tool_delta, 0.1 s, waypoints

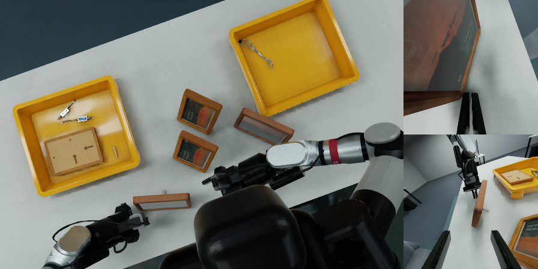R 17 1169 -122, -81 38 -44, -33 33 89, 63. L -207 1275 -204, 60 77 22, 34 0 -94, 0. Camera 1294, -1 100 5, 100 1 0

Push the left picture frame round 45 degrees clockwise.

R500500500500499499501 L505473503496500505500
